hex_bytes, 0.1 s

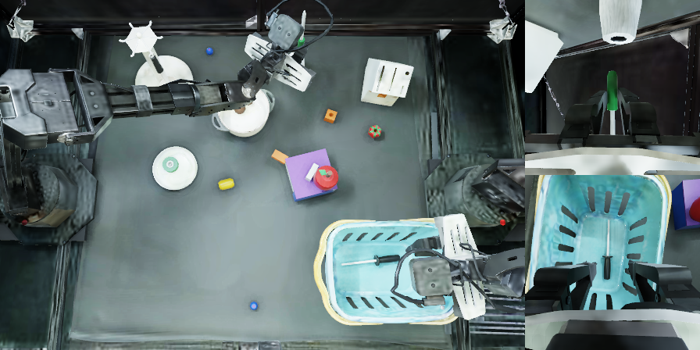R 269 672 -14, -40 92 2, -14 -8 99, 33. L 83 718 434, 58 38 72, -79 2 62, 12. Camera 850, 0 98 21, 100 0 0

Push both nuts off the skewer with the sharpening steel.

80080080080080080070483E8038097FE80880AFFF
